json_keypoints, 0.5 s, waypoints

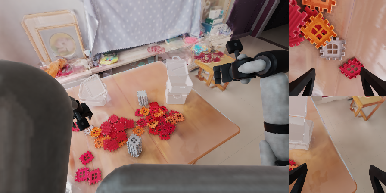R 546 -271 318, 73 -13 -68, 2 -98 21, 89. L 456 377 79, 0 0 -100, -61 79 1, 66. Base. Camera 63 61 681, 69 1 -72, 2 -100 0
{"right": {"points": [458.6, -255.1, 399.6, 544.2, -217.2, 306.8, 547.0, -323.9, 330.0]}, "left": {"points": [456.2, 376.3, 199.3, 429.1, 410.7, 79.5, 482.1, 342.7, 79.0]}, "base": [0.0, 0.0, 0.000]}

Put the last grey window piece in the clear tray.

{"right": {"points": [458.4, -254.9, 399.3, 544.2, -216.9, 306.6, 546.9, -323.6, 329.8]}, "left": {"points": [466.6, 373.4, 187.0, 440.4, 408.6, 66.9, 492.9, 337.9, 67.0]}}
